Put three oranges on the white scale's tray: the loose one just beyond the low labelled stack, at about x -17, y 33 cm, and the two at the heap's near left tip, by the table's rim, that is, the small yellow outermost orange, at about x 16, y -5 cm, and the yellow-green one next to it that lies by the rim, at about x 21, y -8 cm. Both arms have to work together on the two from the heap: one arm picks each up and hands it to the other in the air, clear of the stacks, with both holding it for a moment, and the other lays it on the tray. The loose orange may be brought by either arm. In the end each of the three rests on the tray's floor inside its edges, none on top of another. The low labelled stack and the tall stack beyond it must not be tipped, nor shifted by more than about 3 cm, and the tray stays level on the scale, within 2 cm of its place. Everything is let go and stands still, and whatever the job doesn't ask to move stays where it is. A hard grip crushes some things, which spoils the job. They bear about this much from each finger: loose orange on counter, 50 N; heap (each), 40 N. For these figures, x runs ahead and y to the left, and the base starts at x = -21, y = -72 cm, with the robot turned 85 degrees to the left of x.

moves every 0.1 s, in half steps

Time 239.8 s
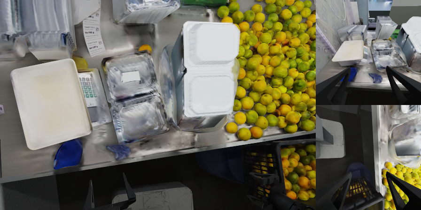C576 R618689208464587533495463593089e673679095 L495671223483529594598500518090e511686067 E500544

B518492501
B518492502
B519492502
B519492501
B519491501
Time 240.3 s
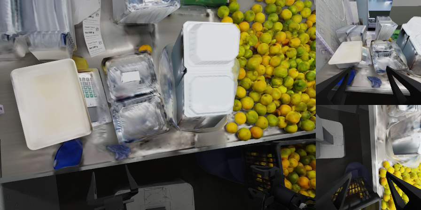C576 R620689214464587533494463593089e675679101 L497671228483529594598500518090e513686073 E500544

B519491501
B519491501
B519492501
B519492501
B519492501
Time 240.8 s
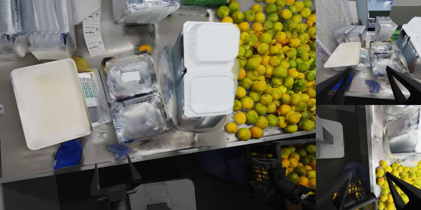C576 R622689220464587533494463593089e677679107 L499671234482529594598500518090e515686078 E500544

B518492501
B518492501
B518492501
B519491501
B519491502
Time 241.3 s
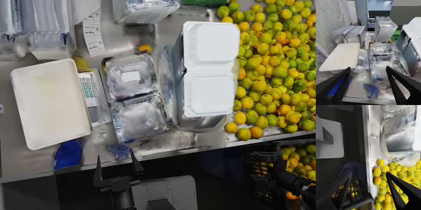C576 R623689226464587533494463593089e679679113 L500671240482529594598500519090e517686084 E500544

B519491502
B519492501
B519492501
B519492501
B519492501
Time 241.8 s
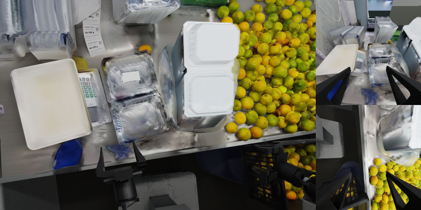C576 R625689232464587533494463593089e681679120 L502671246482529594598500519090e519686090 E500544

B519492501
B519492501
B519491501
B518491501
B518491501
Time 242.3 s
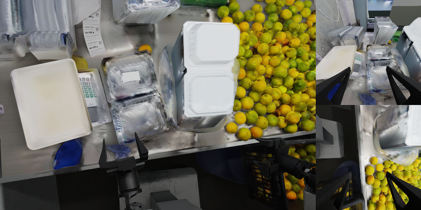C576 R627689238464587533494463593089e683679126 L504671251482529594598500519090e521686096 E500544

B518492502
B519492502
B519492501
B519492501
B519491501
